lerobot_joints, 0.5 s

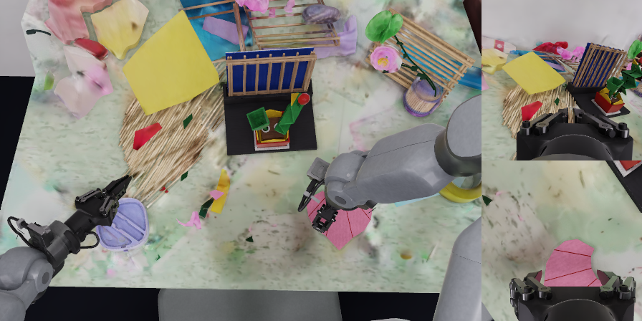R joints 49 69 -134 108 117 -21 8, 359 -191 48, 0 1 -100, 79 -61 0, 88. L joints 63 -14 8 -101 -74 -8 19, 452 246 161, 69 -63 -36, -54 -78 33, 9. Camera 124 37 1326, 28 -3 -96, -11 -99 0
{"right_j1.pos": 49.4, "right_j2.pos": 69.1, "right_j3.pos": -133.6, "right_j4.pos": 108.2, "right_j5.pos": 117.2, "right_j6.pos": -21.4, "right_j7.pos": 7.8, "right_grip.pos": 99, "left_j1.pos": 62.6, "left_j2.pos": -13.9, "left_j3.pos": 8.4, "left_j4.pos": -100.5, "left_j5.pos": -74.5, "left_j6.pos": -8.4, "left_j7.pos": 18.5, "left_grip.pos": 10}

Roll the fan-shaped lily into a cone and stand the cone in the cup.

{"right_j1.pos": 45.3, "right_j2.pos": 69.9, "right_j3.pos": -133.5, "right_j4.pos": 105.7, "right_j5.pos": 116.6, "right_j6.pos": -19.8, "right_j7.pos": 8.6, "right_grip.pos": 100, "left_j1.pos": 62.6, "left_j2.pos": -13.9, "left_j3.pos": 8.4, "left_j4.pos": -100.5, "left_j5.pos": -74.5, "left_j6.pos": -8.4, "left_j7.pos": 18.5, "left_grip.pos": 10}
